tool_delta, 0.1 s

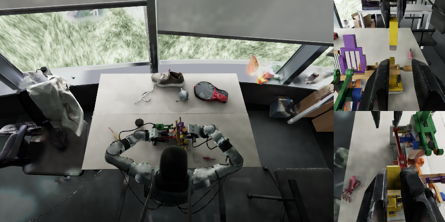R 124 947 327, -82 58 1, 1 -1 100, 14. L 25 961 318, 99 13 -2, -2 3 -100, 24. Camera 1154, 2 89 46, 100 -2 0

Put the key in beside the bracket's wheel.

R465505481501503499486 L496493474510496500501
